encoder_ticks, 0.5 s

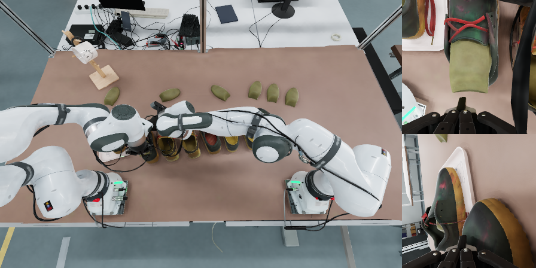R joints 55 76 30 -52 44 168 8, 302 365 87, -9 84 -54, 0 -54 -84, 0. L joints -60 -29 7 -171 3 129 -73, 142 322 143, -15 15 -98, 28 -94 -19, 0. Camera -48 16 931, 35 1 -94, 0 -100 -1
2675,2908,2386,1461,2551,3960,2134,0,1363,1716,2129,106,2084,3520,1215,0

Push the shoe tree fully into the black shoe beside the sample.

2671,2914,2392,1453,2553,3962,2123,0,1362,1724,2131,106,2085,3525,1218,0
